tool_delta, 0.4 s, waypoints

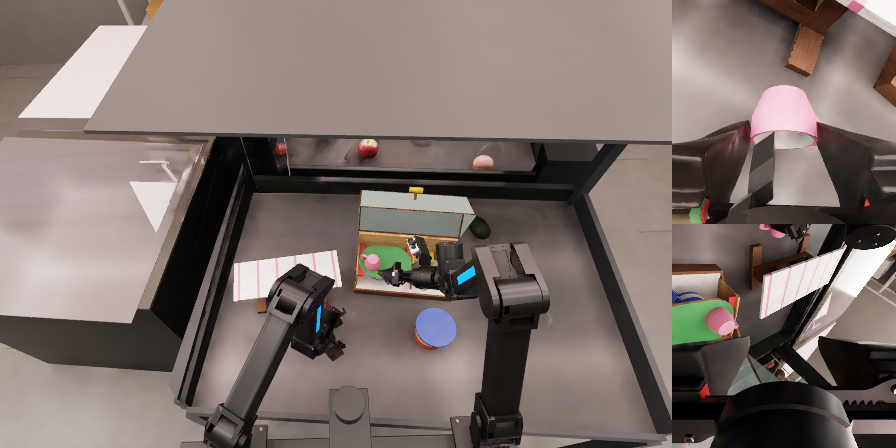R 124 934 484, -74 56 39, -67 -68 -29, 71. L -71 1151 440, 0 82 58, 85 -31 43, 50. Camera 1219, -2 82 57, 100 2 0

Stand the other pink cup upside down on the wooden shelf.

R502555521477523533501 L549583413444504526487
